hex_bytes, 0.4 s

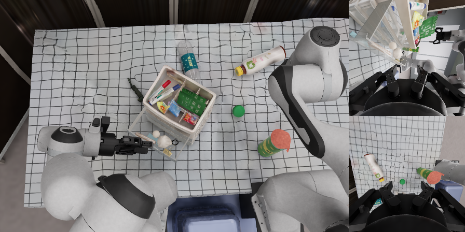R 362 1055 406, 1 100 -5, 9 -5 -99, 85. L -90 1125 233, 95 32 -2, 32 -94 8, 62. Camera 1352, 0 96 29, 100 0 0

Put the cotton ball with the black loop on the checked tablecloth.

8008008008008008000008F98AF818E8E72A823454
